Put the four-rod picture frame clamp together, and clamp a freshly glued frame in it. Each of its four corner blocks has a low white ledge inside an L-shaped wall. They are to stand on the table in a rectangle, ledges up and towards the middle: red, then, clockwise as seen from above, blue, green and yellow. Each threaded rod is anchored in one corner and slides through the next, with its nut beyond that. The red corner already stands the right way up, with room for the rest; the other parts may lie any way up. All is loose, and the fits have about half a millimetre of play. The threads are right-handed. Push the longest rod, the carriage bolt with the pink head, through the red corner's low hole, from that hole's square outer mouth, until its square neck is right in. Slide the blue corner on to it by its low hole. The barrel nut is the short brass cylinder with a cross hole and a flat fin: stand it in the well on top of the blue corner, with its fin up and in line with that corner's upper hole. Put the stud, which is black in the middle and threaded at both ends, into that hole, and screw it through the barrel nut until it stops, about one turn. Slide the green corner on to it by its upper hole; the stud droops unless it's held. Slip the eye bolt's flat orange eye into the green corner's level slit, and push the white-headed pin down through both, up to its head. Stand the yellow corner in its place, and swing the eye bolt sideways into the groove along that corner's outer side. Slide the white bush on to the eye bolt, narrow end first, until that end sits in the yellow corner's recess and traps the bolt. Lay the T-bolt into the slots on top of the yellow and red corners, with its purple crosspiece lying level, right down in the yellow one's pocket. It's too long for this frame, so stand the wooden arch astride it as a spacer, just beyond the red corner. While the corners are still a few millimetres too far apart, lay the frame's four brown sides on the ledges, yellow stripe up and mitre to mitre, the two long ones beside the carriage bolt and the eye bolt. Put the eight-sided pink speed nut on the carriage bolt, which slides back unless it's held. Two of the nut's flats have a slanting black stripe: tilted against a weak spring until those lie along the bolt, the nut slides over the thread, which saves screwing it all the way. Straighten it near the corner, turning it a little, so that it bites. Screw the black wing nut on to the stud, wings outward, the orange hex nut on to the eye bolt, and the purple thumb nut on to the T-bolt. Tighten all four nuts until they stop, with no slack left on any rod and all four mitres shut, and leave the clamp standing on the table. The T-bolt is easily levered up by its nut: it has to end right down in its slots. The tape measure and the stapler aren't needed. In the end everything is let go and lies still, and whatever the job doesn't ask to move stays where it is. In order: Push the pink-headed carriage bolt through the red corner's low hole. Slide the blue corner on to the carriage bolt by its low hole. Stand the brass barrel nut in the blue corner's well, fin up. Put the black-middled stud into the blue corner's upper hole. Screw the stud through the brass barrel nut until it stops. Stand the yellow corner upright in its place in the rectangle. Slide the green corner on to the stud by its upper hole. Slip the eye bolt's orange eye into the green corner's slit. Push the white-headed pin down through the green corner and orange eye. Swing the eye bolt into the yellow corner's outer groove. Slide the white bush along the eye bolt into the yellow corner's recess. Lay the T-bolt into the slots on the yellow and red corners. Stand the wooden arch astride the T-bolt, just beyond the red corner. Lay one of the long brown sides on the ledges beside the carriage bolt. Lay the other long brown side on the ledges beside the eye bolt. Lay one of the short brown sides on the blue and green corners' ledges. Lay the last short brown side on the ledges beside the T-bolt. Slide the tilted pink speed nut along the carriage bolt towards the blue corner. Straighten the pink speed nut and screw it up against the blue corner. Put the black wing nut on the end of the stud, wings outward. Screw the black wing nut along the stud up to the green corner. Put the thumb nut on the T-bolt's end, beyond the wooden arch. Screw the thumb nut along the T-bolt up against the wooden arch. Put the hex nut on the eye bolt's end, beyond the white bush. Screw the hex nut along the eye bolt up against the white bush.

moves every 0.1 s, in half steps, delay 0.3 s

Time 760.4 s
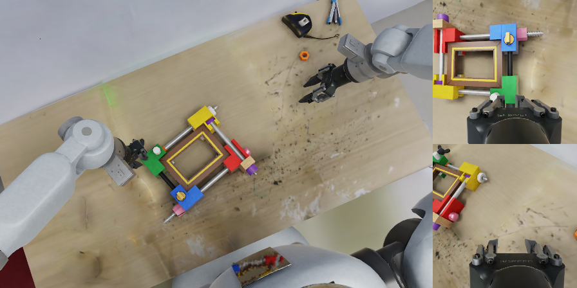C578 R559789347449586495532524592051e628648312 L455783300523597506428521433020e395673223

R530502549509486499500 L443488481512498498500
R537502563512486498500 L428488475511496500500
R527502544509492499500 L451490487506498500500e496498446
R521504532507494499500 L456490486507500499500e498500447
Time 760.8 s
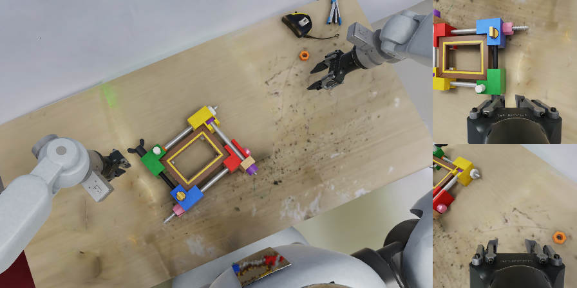C578 R566789359449586497522517596051e626649314 L442782294524596514430527434020e391670209

R515504526505490498500 L443486487512498498500
R512500529507490499500 L436488482511496500500
R512500524507494499500e499510502 L451488488508498501500
R510502513 L468490498
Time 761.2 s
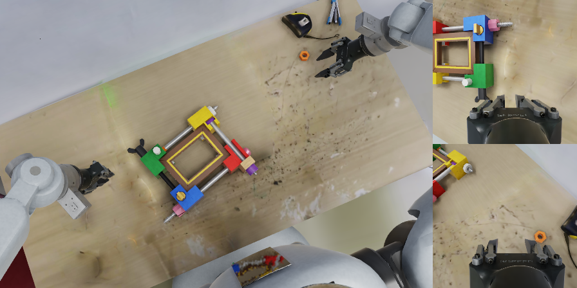C578 R571789367449586499515510598051e624651315 L432781289525595519431531435020e390669196

R505502504 L473490502506498500500
R504504500 L470490499506498500500
R503504497 L467490495
R503502499 L476490501504500500500
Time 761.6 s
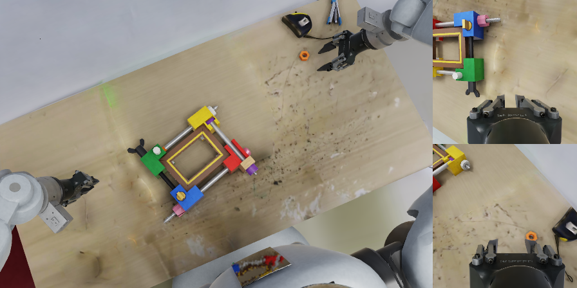C578 R572788371449586500511506599051e623652316 L424780285525594523432534435020e390666188

L476490505506498500500
L477492504
L482492506
L482492506
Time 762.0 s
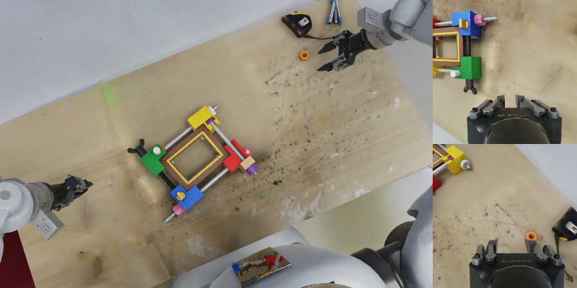C578 R572788371449586500511507599051e623653316 L420779283526593525433536435020e390665184

L481492505
L481490505506500502500
L484490507
L491492507
